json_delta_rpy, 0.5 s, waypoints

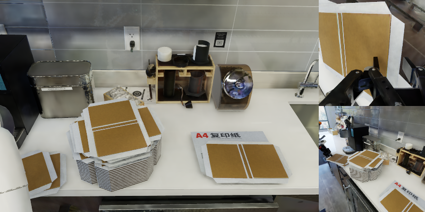R 364 405 9, 37 -60 -71, -37 60 -71, 42. Camera -106 -212 777, 79 1 -62, 3 -100 2

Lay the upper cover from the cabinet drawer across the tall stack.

{"arm": {"position": {"x": 0.6, "y": -0.8, "z": 9.8}, "rotation": {"roll": -0.1, "pitch": 0.0, "yaw": 0.1}, "grip": 0.00}}
